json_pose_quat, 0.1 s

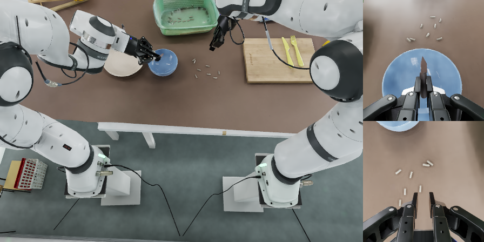R 473 -109 107, -16 32 -93, 98 -8 -20, 21. L 417 126 88, 7 -76 -65, -100 -10 0, 11. Camera -199 -11 923, 37 2 -93, 5 -100 0
{"right": {"position": [0.473, -0.109, 0.107], "rotation": [0.175, -0.734, -0.655, -0.045], "gripper": 0.021}, "left": {"position": [0.417, 0.126, 0.088], "rotation": [0.285, 0.672, -0.609, 0.310], "gripper": 0.011}}

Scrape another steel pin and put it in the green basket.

{"right": {"position": [0.457, -0.108, 0.098], "rotation": [0.160, -0.739, -0.653, -0.039], "gripper": 0.020}, "left": {"position": [0.417, 0.127, 0.088], "rotation": [0.284, 0.672, -0.610, 0.309], "gripper": 0.000}}
